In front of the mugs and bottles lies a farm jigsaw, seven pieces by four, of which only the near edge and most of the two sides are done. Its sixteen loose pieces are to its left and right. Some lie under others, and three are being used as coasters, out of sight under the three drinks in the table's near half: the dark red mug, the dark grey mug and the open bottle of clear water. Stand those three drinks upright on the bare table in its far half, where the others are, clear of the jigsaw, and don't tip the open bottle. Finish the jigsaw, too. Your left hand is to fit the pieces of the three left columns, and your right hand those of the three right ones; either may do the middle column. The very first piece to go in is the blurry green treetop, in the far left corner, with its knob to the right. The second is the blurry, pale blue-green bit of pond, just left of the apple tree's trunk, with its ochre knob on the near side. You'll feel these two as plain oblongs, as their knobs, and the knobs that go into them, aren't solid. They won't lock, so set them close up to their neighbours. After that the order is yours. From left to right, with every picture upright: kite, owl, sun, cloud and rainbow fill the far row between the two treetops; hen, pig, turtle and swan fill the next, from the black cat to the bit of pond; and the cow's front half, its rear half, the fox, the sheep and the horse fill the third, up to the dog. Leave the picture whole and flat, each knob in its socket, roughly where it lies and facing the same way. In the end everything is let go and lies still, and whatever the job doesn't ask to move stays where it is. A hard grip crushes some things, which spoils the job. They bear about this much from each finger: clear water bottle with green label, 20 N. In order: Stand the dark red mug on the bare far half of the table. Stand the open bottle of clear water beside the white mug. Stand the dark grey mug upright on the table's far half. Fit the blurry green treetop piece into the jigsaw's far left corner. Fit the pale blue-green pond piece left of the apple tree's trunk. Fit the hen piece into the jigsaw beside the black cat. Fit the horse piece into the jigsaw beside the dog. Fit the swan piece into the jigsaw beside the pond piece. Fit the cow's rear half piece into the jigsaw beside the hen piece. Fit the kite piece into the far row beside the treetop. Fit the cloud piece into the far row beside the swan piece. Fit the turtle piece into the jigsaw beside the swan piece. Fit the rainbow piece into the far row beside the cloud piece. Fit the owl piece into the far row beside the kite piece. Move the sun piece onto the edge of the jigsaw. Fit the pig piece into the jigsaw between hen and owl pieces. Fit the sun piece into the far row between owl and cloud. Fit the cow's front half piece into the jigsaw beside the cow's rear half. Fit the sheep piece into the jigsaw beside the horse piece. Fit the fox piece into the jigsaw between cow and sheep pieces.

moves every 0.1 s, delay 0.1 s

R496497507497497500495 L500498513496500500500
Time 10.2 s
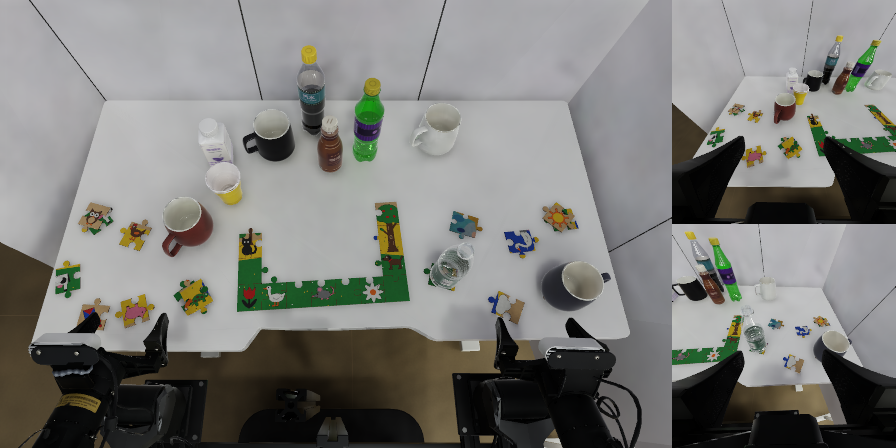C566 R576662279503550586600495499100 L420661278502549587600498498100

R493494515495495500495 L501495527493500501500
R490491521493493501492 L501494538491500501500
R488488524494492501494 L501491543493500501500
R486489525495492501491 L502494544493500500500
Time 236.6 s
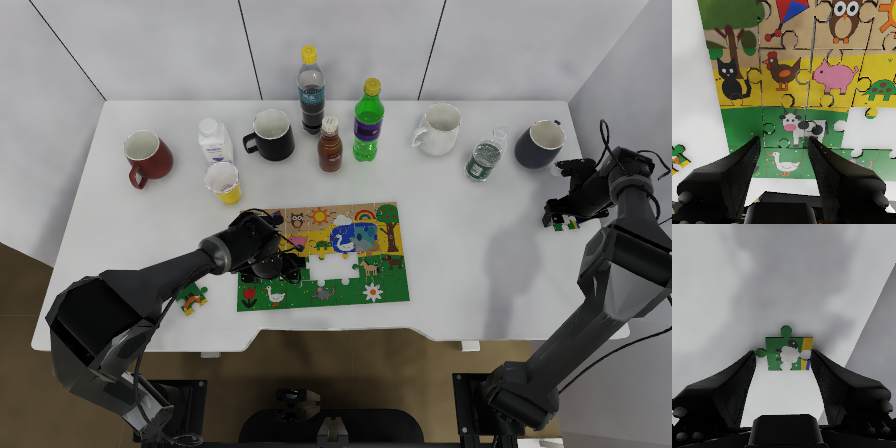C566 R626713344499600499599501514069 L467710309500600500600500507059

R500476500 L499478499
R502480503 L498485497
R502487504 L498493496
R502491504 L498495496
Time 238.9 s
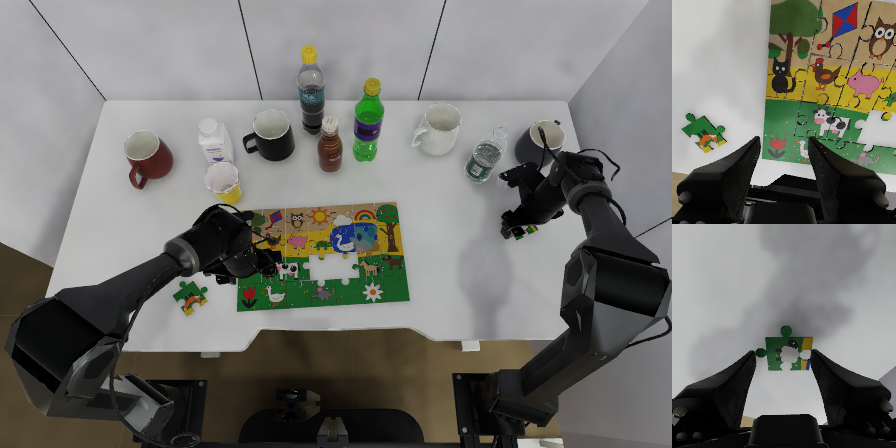C566 R594705336499600497588502548069 L455703307500600497598501520059

R460502492501485500500 L483503496498493499500
R460503492501485501500 L483503496498493499500
R460503492501485501500 L483503496498493499500
R459503492501485500500 L483503496498493499505
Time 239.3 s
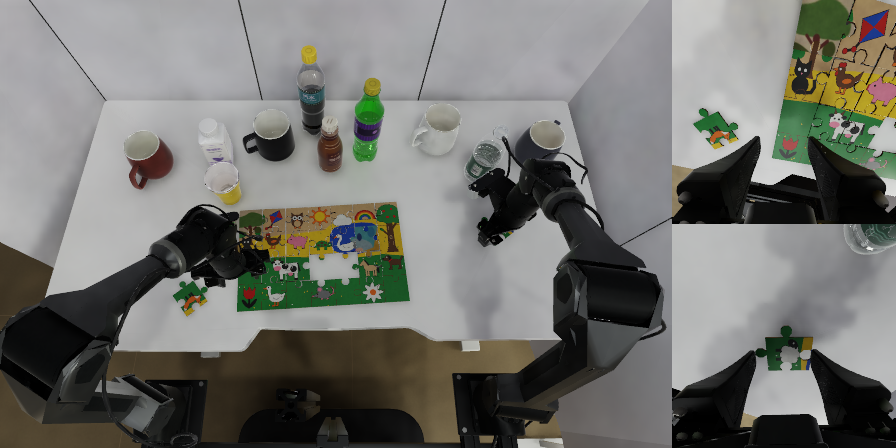C566 R580705333499600497578503562069 L449703306501600496596501527059

R458502492501485500500 L483503496498493499505
R458502492501485501500 L483503496498493499500
R460502491501486501500 L483503496498493498500
R460503491501486501500 L483503496498493498500
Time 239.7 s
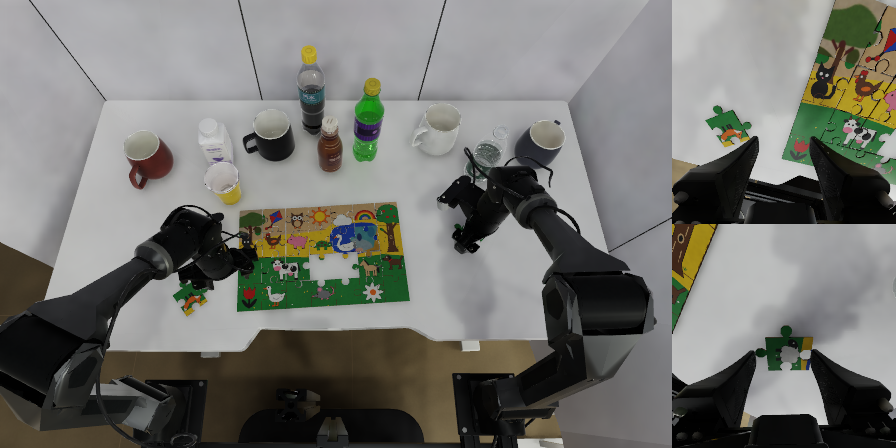C566 R568705330500600497568503573069 L444703305501600495594500533064

R459503491501486501500 L483503495498493499500
R458502492501486501500 L483503495498493499500
R458501491501486501500 L483503495498493499500
R459501491501486501500 L483503495498494499500
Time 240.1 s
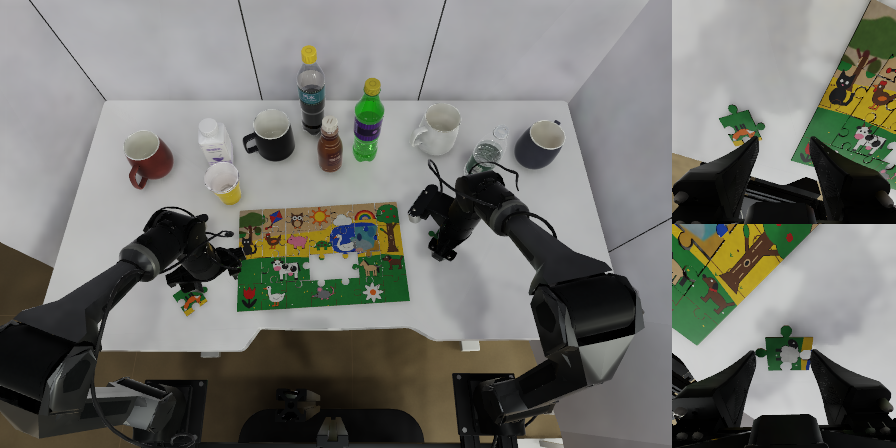C566 R553705326500600497552503585069 L438703304503600494592500540064

R459500491500486500500 L483503495498494499500
R459500492500487500500 L483503494498493499500
R458500493500487501500 L483504494497493499500
R459502491499487500500 L483504494497493498500
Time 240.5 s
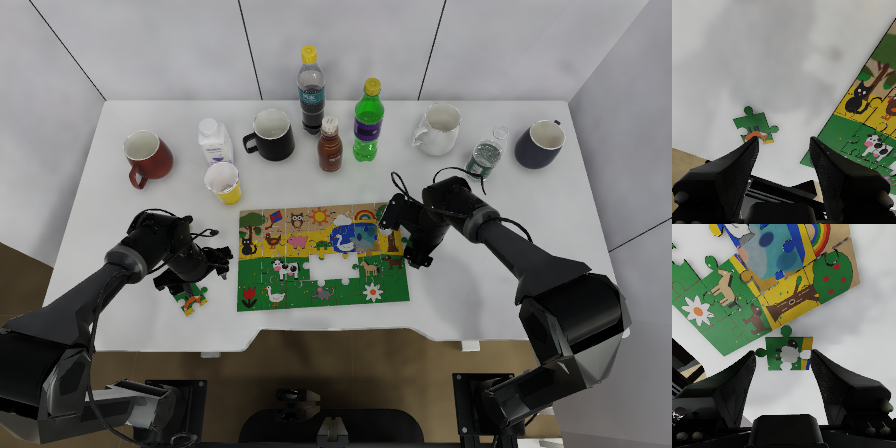C566 R538703324499600499538501593069 L433703304504600493589500546064

R460503490498486500500 L484505494497493498500
R460503489498486499500 L484505493497493498500
R460503489498486499500 L484505493497493499500
R459504489498486499500 L485506494498494499500
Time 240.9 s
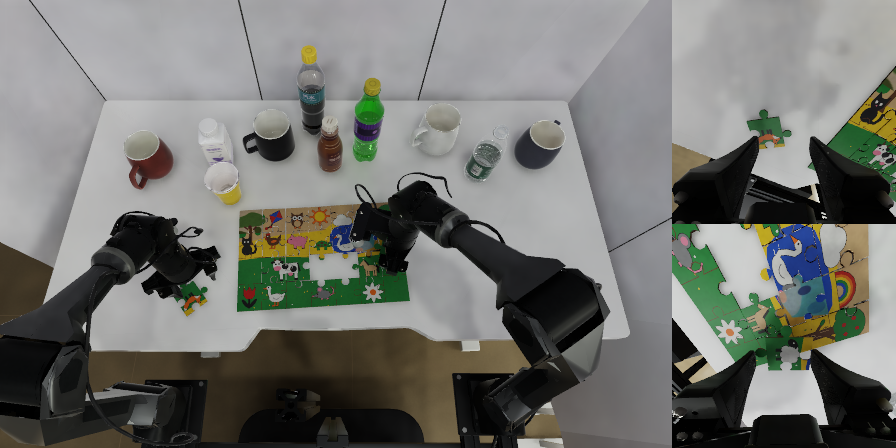C566 R524703320499600499522501598069 L427704303505600492585500552064

R462505490498486499500 L487506494498494499500
R474506493498491499500 L492505495498495499500
R479509493498491499500 L494505497499495498500
R481511494499492499500 L495505497499496498500
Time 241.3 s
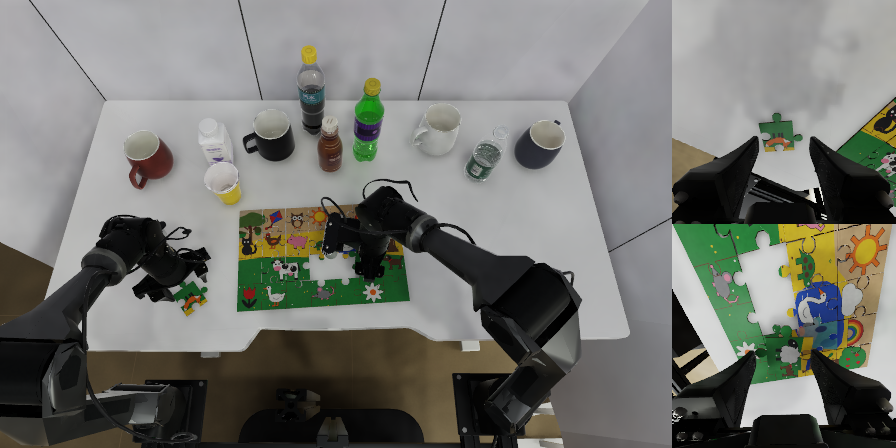C566 R514703318500600498510502599069 L424705302506599491583500556064

R481511494499492499500 L495505497499496498500
R483510496499493500500 L496505498499496499500
R487511498499493500500 L497505498499496499500
R490511498499493500500 L497505498499496499500
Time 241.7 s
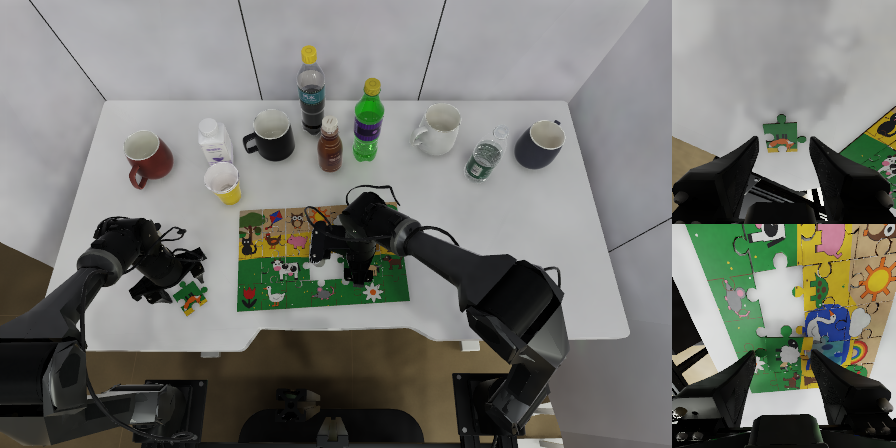C566 R509705316500600498504502600069 L423705301507599490582500558064

R492511498499494500500 L497506498499496499500
R492511499499494500500 L497506498499496499500
R491511499500495500500 L497506498499497499500
R491511499500495500500 L497506498499497499500
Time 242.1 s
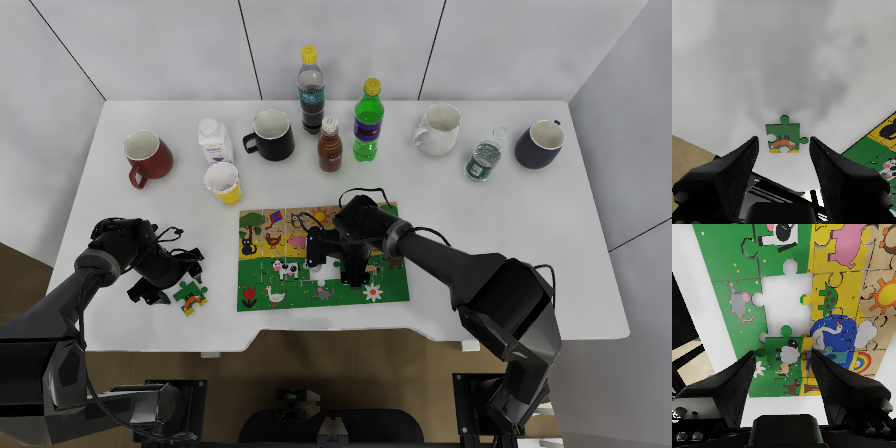C566 R507707315502600496497504600069 L422705301508599490580500560064

R492510500500496501500 L498506498499497499500
R495508502500497501500 L499506498
R496506502 L500505499
R497505502 L500505499
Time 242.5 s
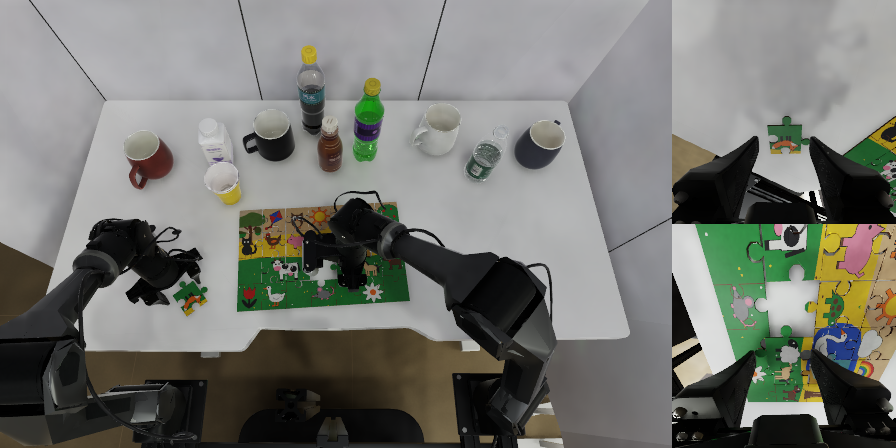C566 R506708314502600496494504600069 L421706301508599490579500561064

R497505502 L500505499
R497505502 L500505499
R498504501 L500504499
R499502501 L500502499
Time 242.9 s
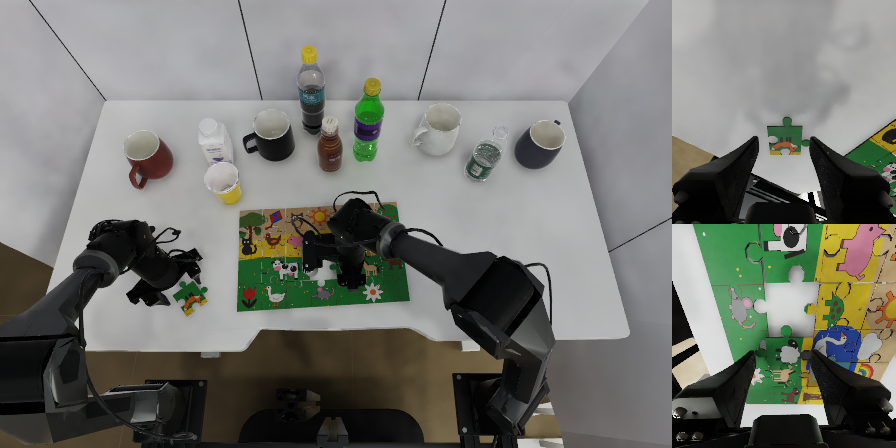C566 R505709315502600496494504600069 L421706301509599490578500562064

hold
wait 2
R500501500 L500503500
R499502501 L500506500
R499502501 L500509501500499500500
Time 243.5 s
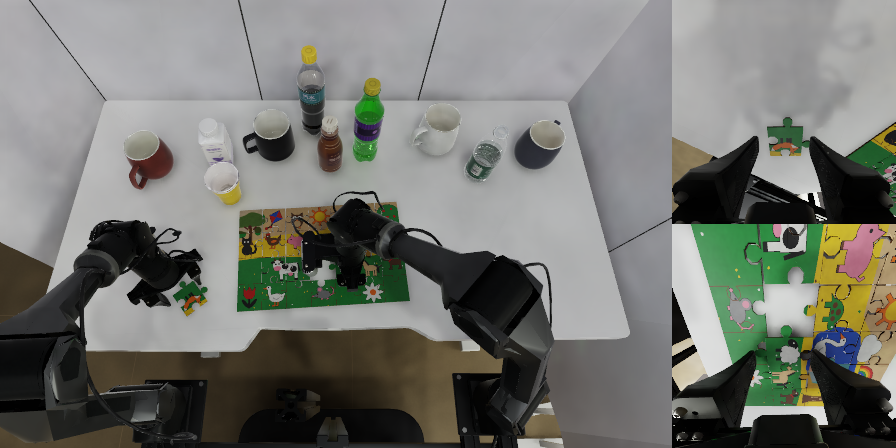C566 R505710315501600497493504600069 L421708300509599489578500562064

R499502501 L500509501
R499502502500501500500 L500509501500498500500
R499501502 L500507501
L500504501
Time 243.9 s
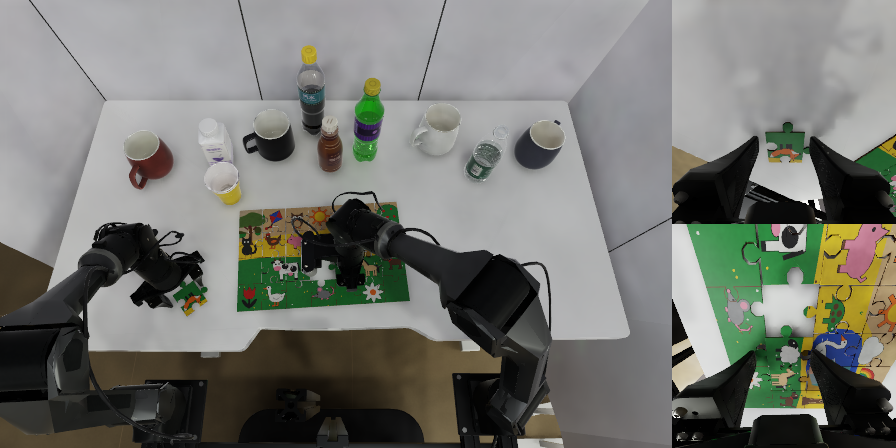C566 R505711315502600496493504600069 L421710300509599489578500563064

hold
hold
hold
R500500500500501500514 L500500501500499500479
R500500500500501500511 L500500501500499500479
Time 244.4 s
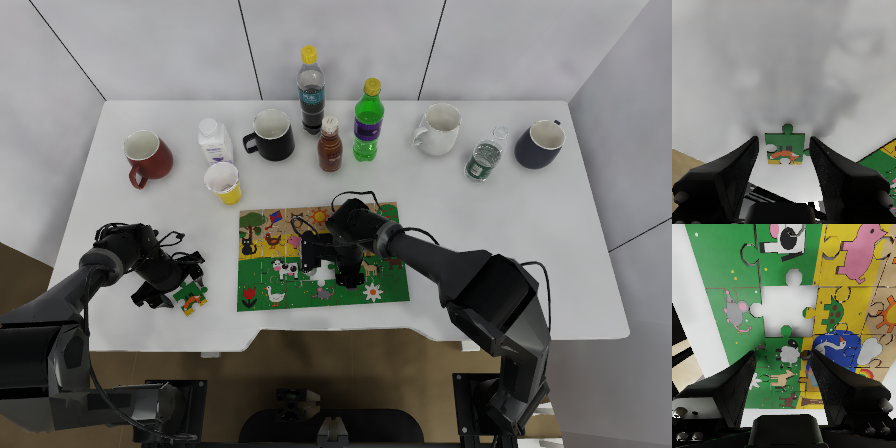C566 R504711315501600497493504600071 L421711301509599489578500563059

R500500500500501500506 L500500500500500500489
L499500499500500500494
L499500499500500500494
L499500499500500500494
